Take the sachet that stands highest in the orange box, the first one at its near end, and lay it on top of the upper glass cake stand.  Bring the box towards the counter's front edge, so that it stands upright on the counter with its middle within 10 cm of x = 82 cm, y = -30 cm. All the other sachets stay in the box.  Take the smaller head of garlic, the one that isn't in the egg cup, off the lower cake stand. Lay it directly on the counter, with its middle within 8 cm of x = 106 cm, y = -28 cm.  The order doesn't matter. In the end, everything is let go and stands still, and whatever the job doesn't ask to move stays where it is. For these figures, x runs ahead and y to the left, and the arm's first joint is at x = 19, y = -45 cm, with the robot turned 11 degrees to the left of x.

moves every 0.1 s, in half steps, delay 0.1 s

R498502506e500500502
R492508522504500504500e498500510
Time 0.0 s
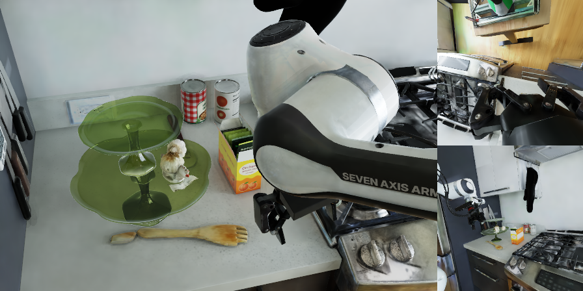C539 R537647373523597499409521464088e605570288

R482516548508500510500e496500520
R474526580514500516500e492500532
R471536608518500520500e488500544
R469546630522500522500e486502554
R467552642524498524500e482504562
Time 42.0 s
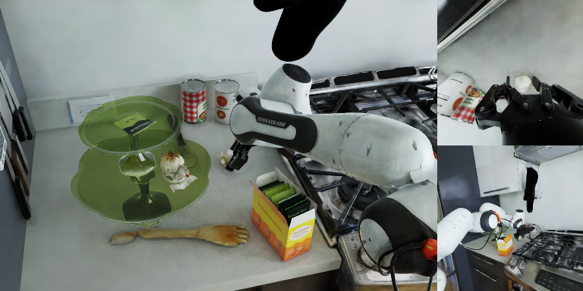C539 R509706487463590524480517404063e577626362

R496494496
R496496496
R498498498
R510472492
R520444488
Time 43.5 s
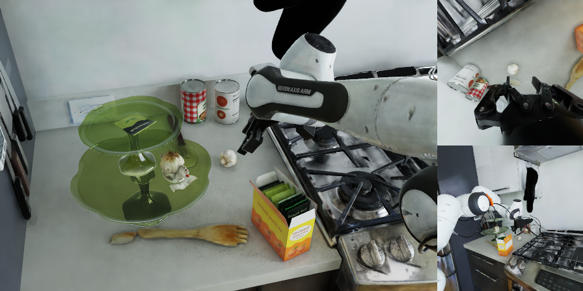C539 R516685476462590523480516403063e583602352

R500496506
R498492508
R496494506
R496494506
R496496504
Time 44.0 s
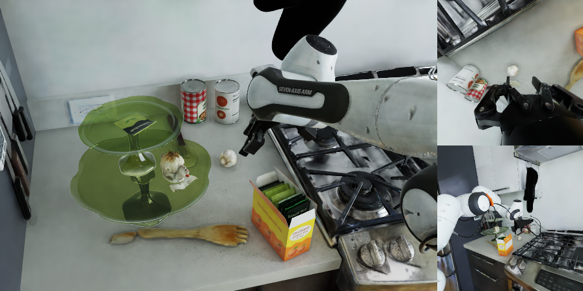C539 R517685476462590523480517403063e583602352

R496498504
R496498504
R498500504
R498500504
hold
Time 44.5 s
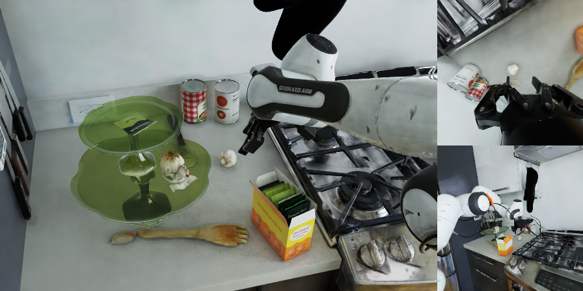C539 R516684477462589524480517403063e583602352

R500504502
R500504502
R500504502
R500504502
R500504502
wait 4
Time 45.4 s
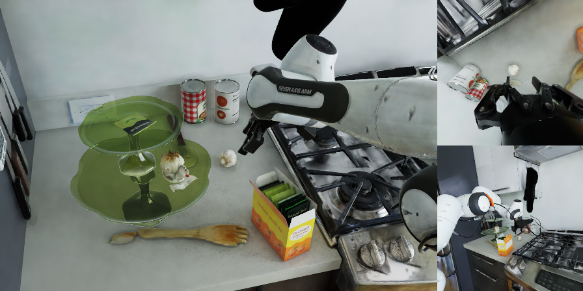C539 R516684477462589524480517404063e583603352

hold
hold
hold
hold
hold
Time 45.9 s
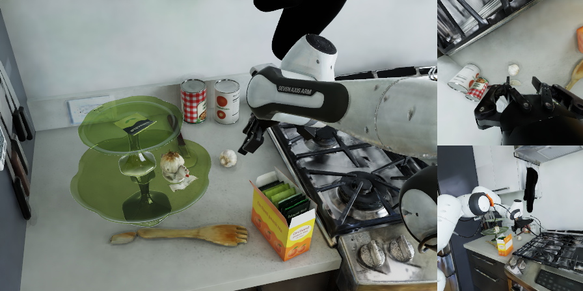C539 R516684477462589524480517403063e583603352

hold
hold
hold
hold
hold
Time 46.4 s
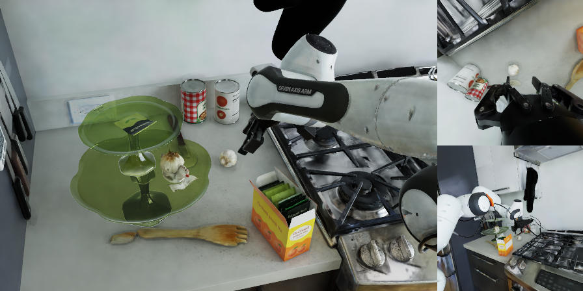C539 R516684477462589523480517403063e583603352

hold
hold
hold
hold
hold
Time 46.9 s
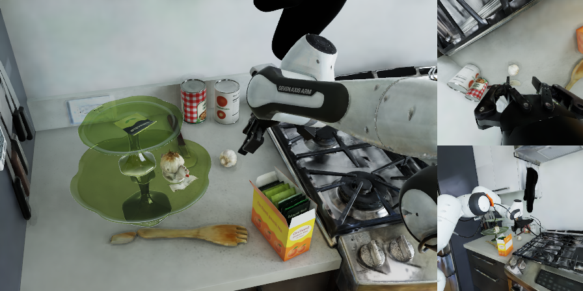C539 R516684477462589523480517403063e583603352

done
